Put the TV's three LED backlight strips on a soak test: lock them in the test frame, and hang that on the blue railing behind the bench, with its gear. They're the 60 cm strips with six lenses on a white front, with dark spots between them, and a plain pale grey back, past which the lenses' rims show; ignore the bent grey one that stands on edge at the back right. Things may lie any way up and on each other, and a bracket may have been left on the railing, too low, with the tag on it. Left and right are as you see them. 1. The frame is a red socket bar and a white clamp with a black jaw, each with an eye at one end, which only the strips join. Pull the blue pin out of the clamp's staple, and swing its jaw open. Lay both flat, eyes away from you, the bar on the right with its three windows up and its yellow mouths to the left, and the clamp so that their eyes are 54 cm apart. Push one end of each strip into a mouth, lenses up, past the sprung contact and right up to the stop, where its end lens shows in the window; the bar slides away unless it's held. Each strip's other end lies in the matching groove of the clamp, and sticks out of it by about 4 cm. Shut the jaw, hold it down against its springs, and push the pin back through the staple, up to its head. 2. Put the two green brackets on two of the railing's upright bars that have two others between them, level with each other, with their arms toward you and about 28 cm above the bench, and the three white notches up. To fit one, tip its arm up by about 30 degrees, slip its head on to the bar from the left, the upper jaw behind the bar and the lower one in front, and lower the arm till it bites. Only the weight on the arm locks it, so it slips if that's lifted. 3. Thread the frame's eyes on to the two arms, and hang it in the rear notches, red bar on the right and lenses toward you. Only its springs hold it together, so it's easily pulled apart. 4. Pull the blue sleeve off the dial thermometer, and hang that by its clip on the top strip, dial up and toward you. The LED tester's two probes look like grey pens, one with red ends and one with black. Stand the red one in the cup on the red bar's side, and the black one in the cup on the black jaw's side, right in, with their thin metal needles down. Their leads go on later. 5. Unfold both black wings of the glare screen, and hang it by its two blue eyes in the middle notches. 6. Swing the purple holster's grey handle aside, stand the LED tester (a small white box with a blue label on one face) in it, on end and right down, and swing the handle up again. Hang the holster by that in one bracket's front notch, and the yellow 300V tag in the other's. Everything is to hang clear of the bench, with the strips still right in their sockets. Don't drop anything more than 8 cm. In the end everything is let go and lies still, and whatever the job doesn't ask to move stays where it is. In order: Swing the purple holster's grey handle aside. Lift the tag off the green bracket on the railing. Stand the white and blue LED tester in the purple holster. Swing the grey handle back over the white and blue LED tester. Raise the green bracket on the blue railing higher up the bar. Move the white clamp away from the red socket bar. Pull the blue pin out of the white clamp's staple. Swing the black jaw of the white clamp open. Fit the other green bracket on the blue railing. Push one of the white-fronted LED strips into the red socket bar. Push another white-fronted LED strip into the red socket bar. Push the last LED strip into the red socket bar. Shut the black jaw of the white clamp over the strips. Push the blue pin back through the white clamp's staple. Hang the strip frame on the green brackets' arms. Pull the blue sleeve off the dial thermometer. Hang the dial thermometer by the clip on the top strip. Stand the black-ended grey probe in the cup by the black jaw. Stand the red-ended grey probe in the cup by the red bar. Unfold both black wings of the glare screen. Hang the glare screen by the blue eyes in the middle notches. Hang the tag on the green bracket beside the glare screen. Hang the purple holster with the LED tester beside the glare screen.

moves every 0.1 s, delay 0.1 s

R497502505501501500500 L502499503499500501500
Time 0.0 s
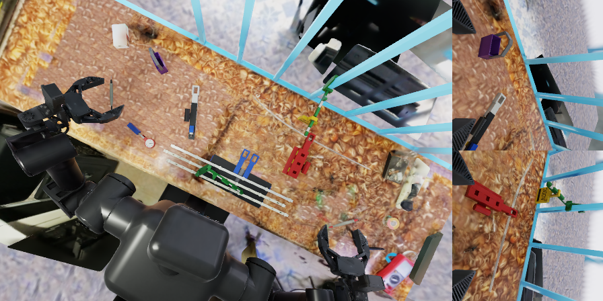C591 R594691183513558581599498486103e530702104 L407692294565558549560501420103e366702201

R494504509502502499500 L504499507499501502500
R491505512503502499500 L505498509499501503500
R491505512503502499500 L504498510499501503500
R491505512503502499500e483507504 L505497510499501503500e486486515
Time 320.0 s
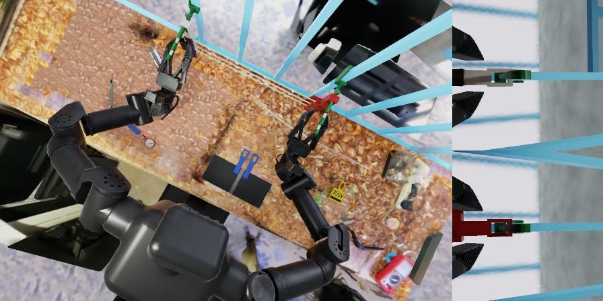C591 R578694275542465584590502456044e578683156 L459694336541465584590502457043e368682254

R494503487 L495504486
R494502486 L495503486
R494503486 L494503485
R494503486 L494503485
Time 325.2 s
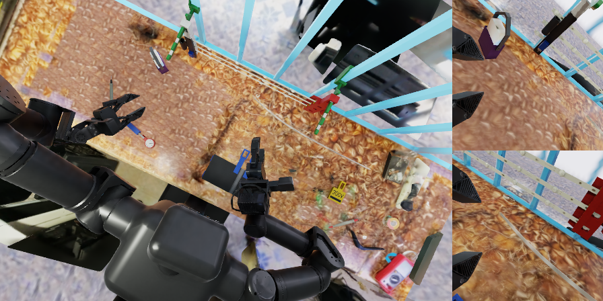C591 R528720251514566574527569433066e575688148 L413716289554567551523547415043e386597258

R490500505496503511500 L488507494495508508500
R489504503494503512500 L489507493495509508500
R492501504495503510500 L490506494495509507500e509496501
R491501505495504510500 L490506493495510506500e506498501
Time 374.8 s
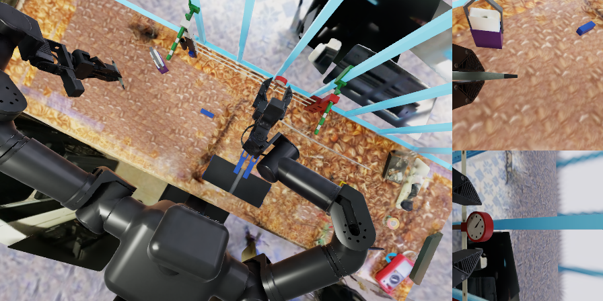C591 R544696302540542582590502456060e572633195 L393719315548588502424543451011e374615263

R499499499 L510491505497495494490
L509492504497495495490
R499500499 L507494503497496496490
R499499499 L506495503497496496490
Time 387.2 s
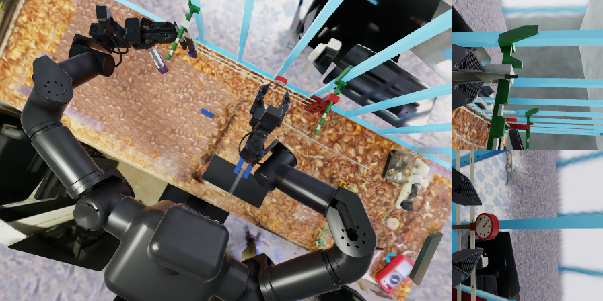C591 R541693297540542582590502456060e569624196 L457691344600500505505500400011e379648274

L499503500
L499503500
L499503500
L499503500
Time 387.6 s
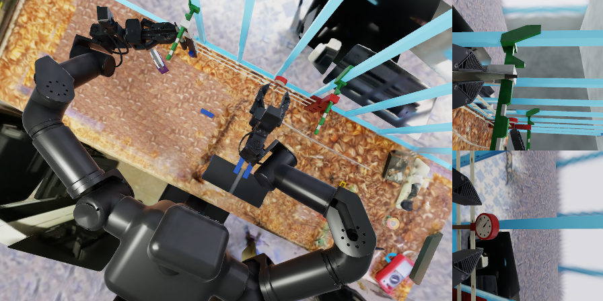C591 R541693297540542582590502456060e569624196 L457692343600500505505500400011e379648274

L499503500
L499503500
L499503500
L499503501
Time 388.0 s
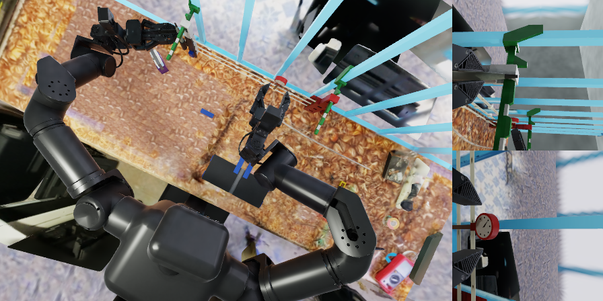C591 R541693297540542582590502456060e569624196 L457693343600500505505500400011e380649274

L499503501
L499503500
L499503500
L499503500
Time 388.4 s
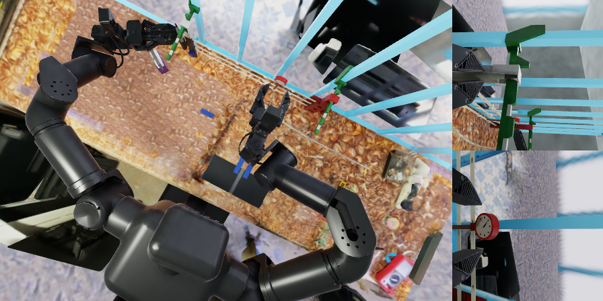C591 R541693297540542582590502456060e569624196 L456694344600500505505500400011e380650275

L500503500
L499502500
hold
hold
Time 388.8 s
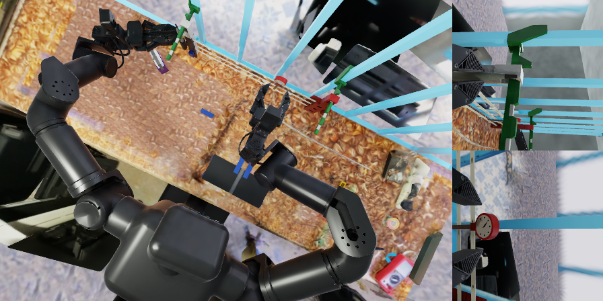C591 R541693297540542582590502456060e569624196 L457695344600500505505500400011e380650275

hold
L499500500500500500514
L500500500500500500513
L500500500500500500511
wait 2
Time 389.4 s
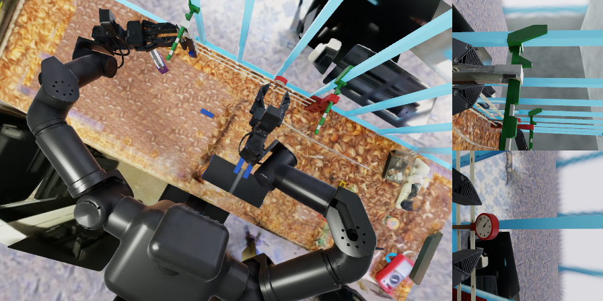C591 R541693297540542582590502456060e569624196 L456695343600500505505500400023e380650275

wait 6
R501500495498500499500 L494500500
R503500490497499497500 L488500499
R505500487497498496500 L484501500
R506501487497499496500 L483501500
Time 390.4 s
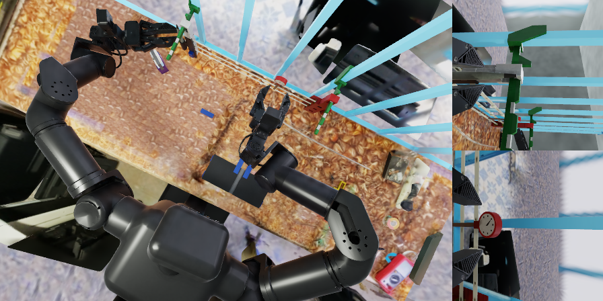C591 R542693294540543581590498457060e570622195 L454695343600500505505500400023e379650274

R505500487496499497500 L484501499
R504500487496498497500 L484501499
R505499487497499496500 L484501499
R504500488497499497500 L485501500
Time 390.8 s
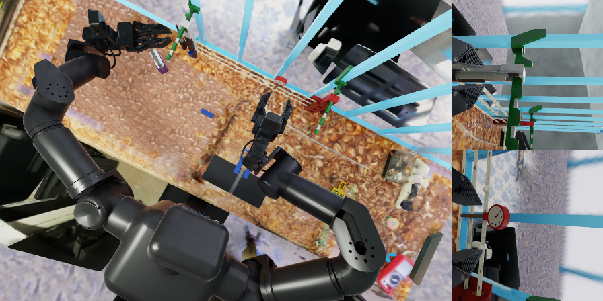C591 R543693289540545580591492459060e571619191 L448695342600500505505500400023e377651273

R504501489497498497500 L492502495
R506502489497499497500 L498503489
R507502489497499496500 L501502485
R507502489496498496500 L501501486
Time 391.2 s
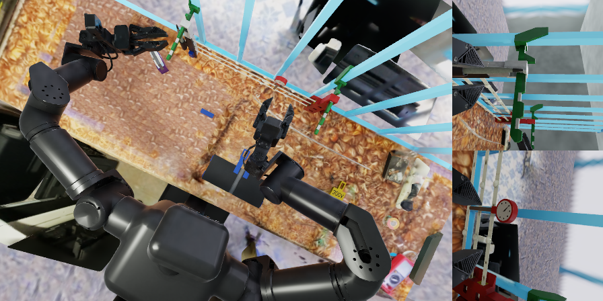C591 R545694285540547578591486461060e572617188 L445696339600501505505500400023e374650271

R507502489496498496500 L501501486
R506501489497499496500 L501501486
R506502488497498497500 L501501486
R505501491497499498500 L500500489
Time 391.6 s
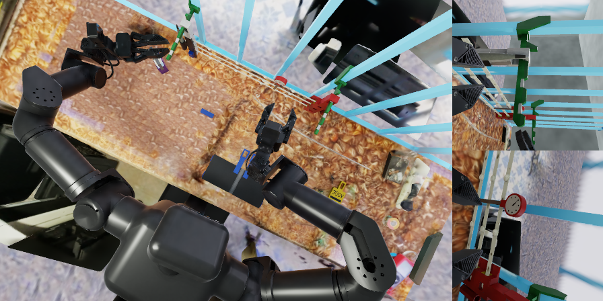C591 R547695280540549577591479465060e573614185 L446697333600501505505500400023e370649268

R506501492497499497500 L502501490e491502492
R505501491497498497500 L505502489
R506502489497498497500 L505502488
R506502490497499496500 L505503486
